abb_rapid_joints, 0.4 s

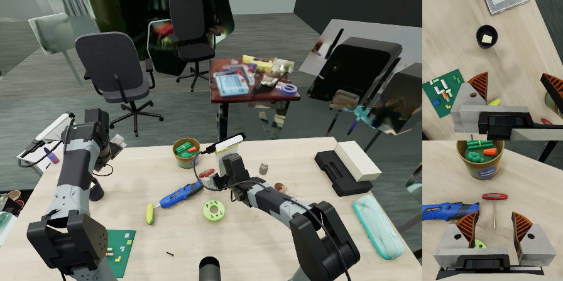R joints 24 94 58 -4 -1 -2, 432 -52 122, 69 34 -64, 44 -90 0, 69. L joints 7 106 114 -75 -16 -50, 414 353 241, 33 33 -88, 85 -51 13, 108. Camera -69 -7 831, 70 -3 -71, -6 -100 -1
T_ROB_R: MoveAbsJ [23.6,94.4,58.4,-3.7,-1.3,-1.5], vmax, fine, tool0;
T_ROB_R: g_MoveTo 69.0;
T_ROB_L: MoveAbsJ [7.4,106.3,114.1,-75.3,-16.2,-50.3], vmax, fine, tool0;
T_ROB_L: g_MoveTo 107.5;

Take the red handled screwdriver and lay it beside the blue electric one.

Stop;
